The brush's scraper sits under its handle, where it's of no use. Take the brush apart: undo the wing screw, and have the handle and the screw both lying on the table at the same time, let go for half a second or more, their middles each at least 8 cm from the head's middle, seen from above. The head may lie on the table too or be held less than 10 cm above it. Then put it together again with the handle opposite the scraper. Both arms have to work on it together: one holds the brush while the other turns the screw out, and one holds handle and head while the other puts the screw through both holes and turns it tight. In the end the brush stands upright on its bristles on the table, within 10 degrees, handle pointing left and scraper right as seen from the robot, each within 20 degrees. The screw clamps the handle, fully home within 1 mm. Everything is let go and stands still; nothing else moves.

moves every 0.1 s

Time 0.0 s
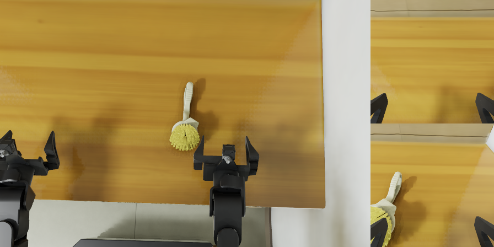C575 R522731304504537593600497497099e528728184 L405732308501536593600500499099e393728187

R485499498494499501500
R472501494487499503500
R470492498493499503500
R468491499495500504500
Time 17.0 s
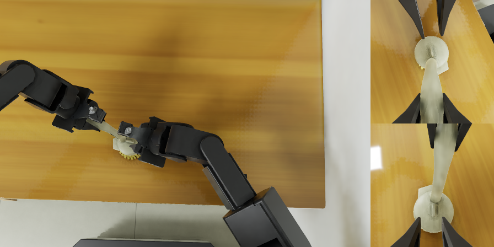C575 R466734302434574517523498597024e552703240 L448727310549585480460502408022e377652278

R503505501 L502506498
R503505501 L502506498
R502503500 L502506498
L501506498
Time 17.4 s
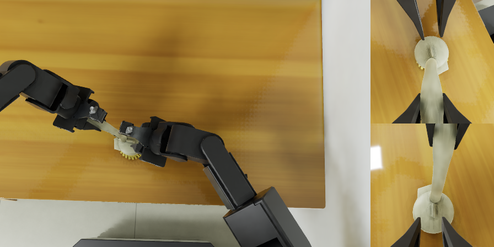C575 R467735302435574517524499597024e552703240 L448728310550584480460501408022e377652278

L500505498
L500504498
L500503498
L499503498
R496506502500498500492 L499503498
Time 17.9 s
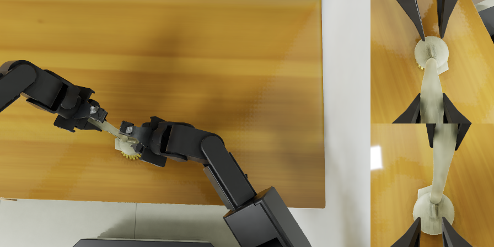C575 R467735302435574516523499597022e552703240 L449728310550584480460502408022e377653278

R491512505500497500492 L499502498
R489514506499497499495 L499502498
R490509507 L499502498
R496507507 L499502498
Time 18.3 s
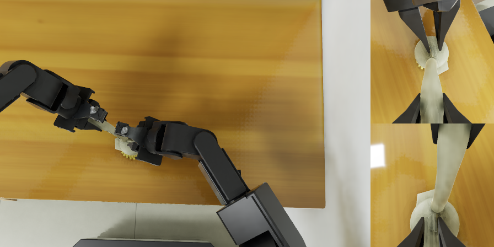C575 R464740303434574513520500598015e548703243 L449728310550584480460502408022e377653278

R499508503 L499502498
R499507501 L499502498
R498507500 L499502498
R499506501 L499502498
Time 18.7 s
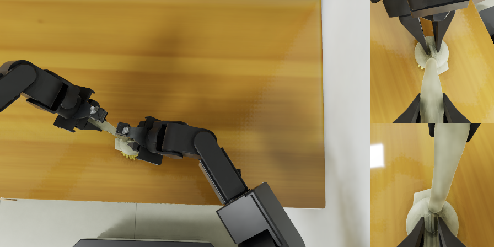C575 R464742304434574514519499598015e548703243 L449728310550584480460502408022e377653278

R499505500 L499502498
R499505500499500500484 L499502498
R499505500499500500484 L500502498
R500506500499500499494 L500502498
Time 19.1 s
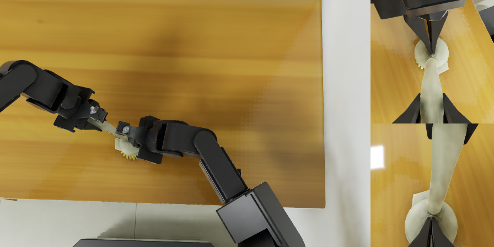C575 R463742304433573514519499598002e548702244 L449728310550584480460501408022e377653278

R500505499 L500502498
R500505499 L500502498
R500505499 L500502498
R500507498499492498498 L499502498
R500509497499484498498 L499502498
R500511497499480498498 L500502498
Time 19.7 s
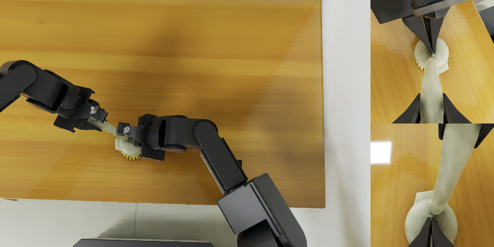C575 R464742304431572504504498600002e547698248 L449728310550584480460501408022e377653278

R500509498499480498498 L500502498
R500509498498481497498 L499502498
R500509498498481497498 L499502498
R500509498498481497498 L499502498
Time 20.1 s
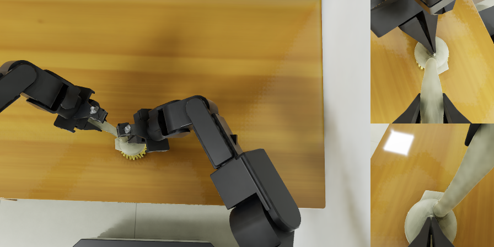C575 R464742304433572485475497597002e542689260 L449728310550584480460501408022e377653278

R500508499498481497498 L499502498
R500507498499481497498e477457534 L500502498
R501507498499480496498e473453534 L499502498
R501507497501478495498 L499502498
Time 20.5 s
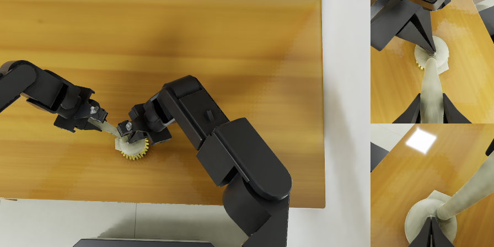C575 R464742304440572465449498586002e533673272 L449728310550584480460501408022e377653278

R500506498501479495499 L499502498
R500507497501480497498 L500502498
R500507497501479497498 L499502498
R500507497501479497498 L499502498
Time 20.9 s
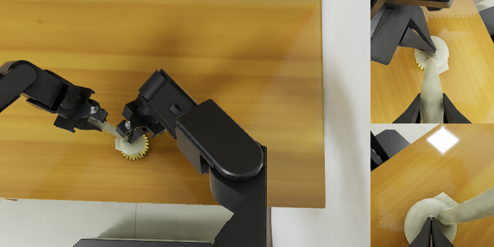C575 R464742303452573450427498568002e519662278 L449728310550584480460501408022e377653278

R500506498501479496498 L499502498
R500506498501479497498 L499502499
R500505498501479498498 L499502499
R500504498501479498498 L499501498
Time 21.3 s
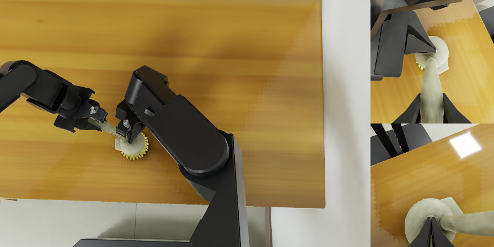C575 R464741303469573439410498543002e505658280 L449728310550584480460501408022e377653278

R501504499501480498498 L499501499
R500504499501480498498 L499501499
R501503499501480498498 L499501499
R502500499502486496498
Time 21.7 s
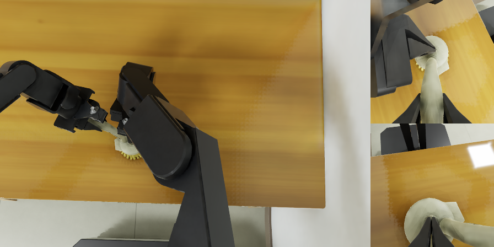C575 R464741303486574434402498519002e493655279 L449728310550584480460501408022e377653278

R502496498501494496498
R501492497 L499501499
R500489497 L499501499
R500487498 L499501499
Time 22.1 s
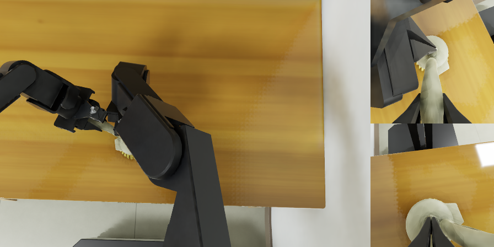C575 R464739303490575435401501516002e491652279 L449728310550584480460501408022e377653278

R501492498 L499501499
R502493498 L499501499
R502492497 L499501498
R503490498 L499502498e501495501
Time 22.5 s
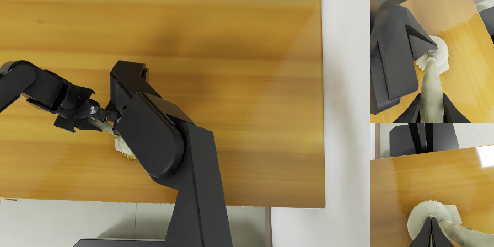C575 R464737303491575434401501516002e492650280 L449728310551584480461501408022e377653278

R502489499 L499502499e501495501
R502493498e512497503 L496501500
R501496498e511500502 L496500501
R500498497 L496500501
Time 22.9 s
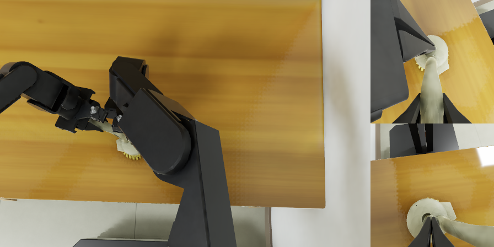C575 R464734304490575435401501516002e494648280 L449728310552583479461501408022e377653278

R501500496 L496500501
R502501496 L496500501
R502501496 L497500501
R502501497 L497500501
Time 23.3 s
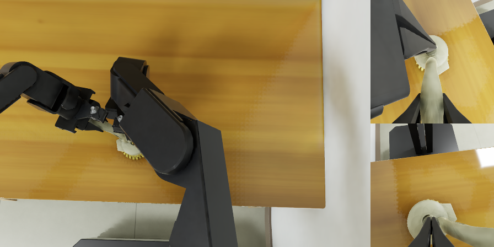C575 R464734303490575434401501516002e494648280 L449728310552583479461501408022e377653278

R501501498 L496500501
L496500501
L497500501
L497500501
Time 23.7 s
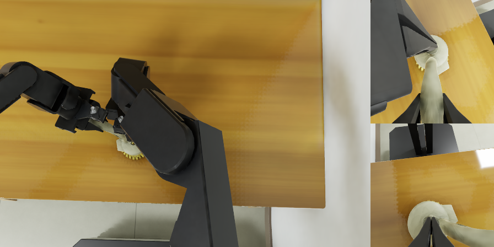C575 R465734303490574434401501516002e496648280 L449728310552583479461501408022e377653278

L497500501
L497500501
R508499497500508500499 L497500501
R517499493500516500499 L497500501
R526497491499519500499 L497500501
R525493494500519500499e561498501 L497500500
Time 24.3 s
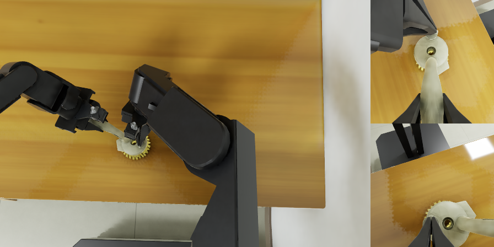C575 R472735301476575438408502539002e510647281 L449728310552583479461501408022e377652278

R519493493500517501499e559503497 L494494498501495502490
R515496490499518504499 L490489496500490503490
R516504487498518503499 L477491493500490498490
R517508489499519502499 L469493496500489493490
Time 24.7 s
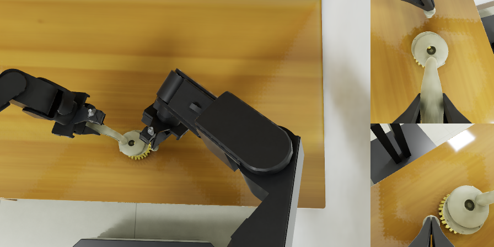C575 R480736298459575448422501563002e532650278 L446728307553583485473500404022e370653274

R514513492500519501499 L465498495499488489490
R513517492499518502498 L466499494498488486490
R511521493499518502498 L466500496499488485490
R512523495499519501499 L466502498500488485490
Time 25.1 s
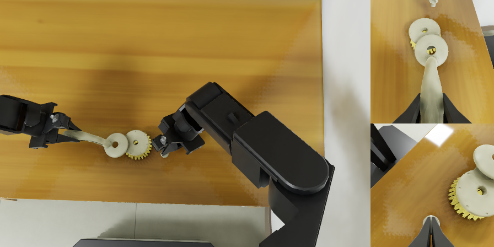C575 R485743296446575461442500581002e546660272 L433731304570571492488500401022e355658264

R508521497499513501499 L470504499500489485490
R505518498500506501499 L473506499500491485490
R500514502 L476508501501491484490
R500511504 L474511504501490485490e487519479
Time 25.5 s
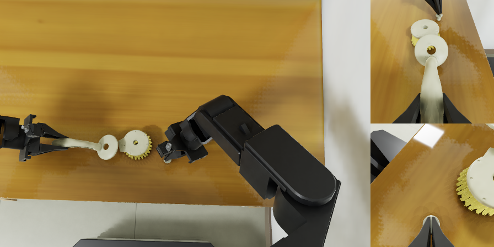C575 R486749294441573465448500586002e550666268 L425737301585553499498500400022e348665256

R502509504 L475514504501491486490e492520482
R502507504 L479512506501492486490
R501506504 L483507508502494490490
R501506504 L487503510502494493490
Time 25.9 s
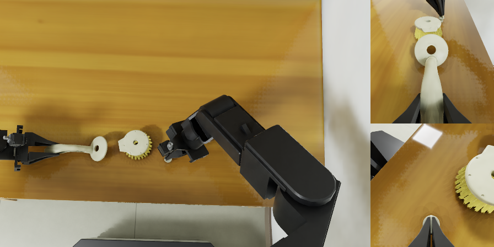C575 R486749294441573465449499586002e550666268 L419744299592538505506499400022e347672251

R501505503 L490501509502495493490
R501505503 L492502507502497494490
R501505503 L494501508502497495490
R501505502 L497499508502497496490
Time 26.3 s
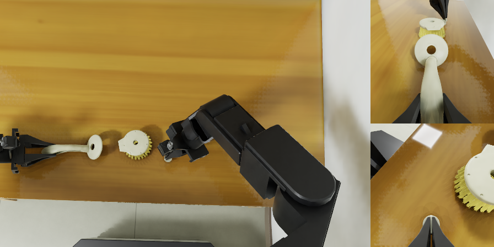C575 R486749294441573466449499586002e550666268 L416746299595531509510499400022e348675250

R501505502 L497500507502498497490
R500505502 L498501507
R500505502 L499501508
R500505502 L499498508
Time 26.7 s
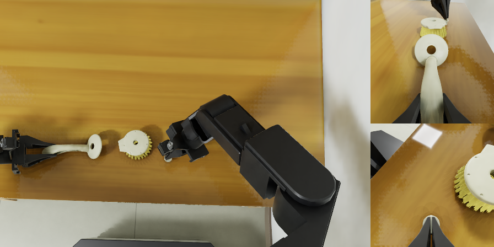C575 R486749294441573466449499586002e550666268 L416748299595529510511499401022e349676250

R501505502 L499496507
R501505502 L498496507
R501505502 L498495507
R500505502 L498495507
R500505502 L498495506
R501505502 L498495507
R501505502 L499496506
R501505502 L498497505
R501505502 L499498503
R501505501 L499498503
R501505501 L499498503
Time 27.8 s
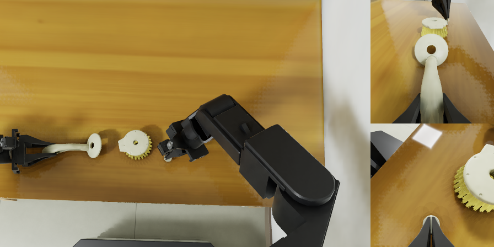C575 R486749295441573466449499586002e550666268 L416748300595529510511500401022e349676250

R501505501 L500498503
R501505501 L500498502
R501505501 L501498500
R501505501 L501498500
R501505501
R501505501
R501505501
R501505501
R500499501 L500499500500500499529
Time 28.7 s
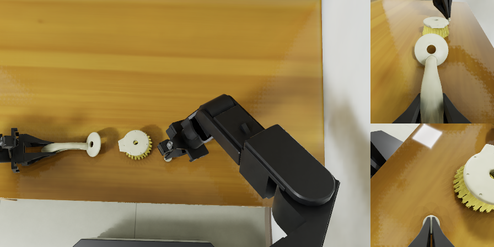C575 R486749295441573466449499586002e550666268 L415748300595529511511500401023e349676251

R500492500 L500499500500500499529
R500493499 L500500500500500500526
R499494500 L500500500500500500506
R500495499500500501522
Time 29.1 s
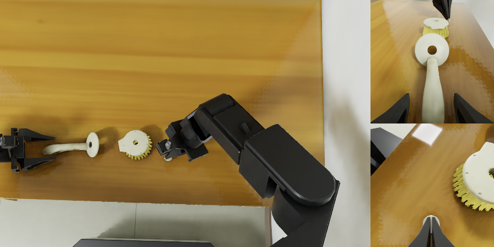C575 R486749295443575467450500586004e550666268 L415748300595529511511500401049e349676251

R499495499500499501522
R499495499499499501518
R500495499
R500496500
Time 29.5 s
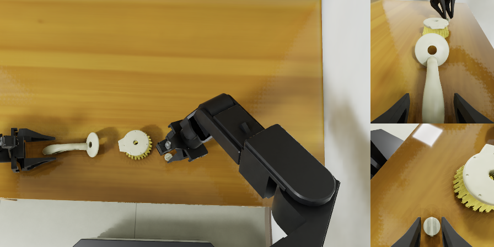C575 R486749295442574466449500586023e550666268 L415748300595529511511500401049e349676251

R500497500
hold
R501488500501500499506
R499477501502499498506
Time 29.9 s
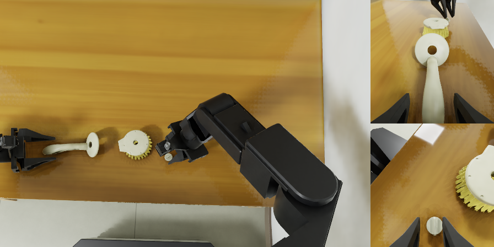C575 R487747294445576465449502586027e551665268 L415748300595529511511500401049e349676251

R492473504506496495540
R484475508510494492540
R478479505510493491540
R475483504510492490529
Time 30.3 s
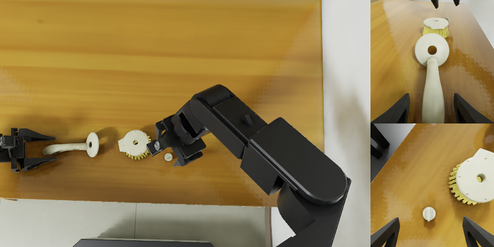C575 R486740297459587473445500583077e551660269 L415748301595529511511500401049e349676251

R469487505510490490518
R467489505510490490507e469484518
R467496505510491490500e465484518
R472502505511490488500
